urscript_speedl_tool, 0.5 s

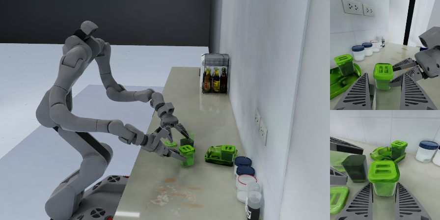R 85 818 1532, 77 54 33, 40 0 -92, 63. L 79 752 1608, 39 38 -84, -90 -1 -43, 91. Camera 873, 0 34 94, 100 0 0

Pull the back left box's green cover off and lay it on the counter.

speedl(in_tool([-0.006, 0.000, 0.003, 0.00, 0.00, 0.00]), a=5) # right
rq_move(207) # right
speedl(in_tool([0.002, -0.002, 0.006, 0.00, 0.00, 0.00]), a=5) # left
rq_move(57) # left
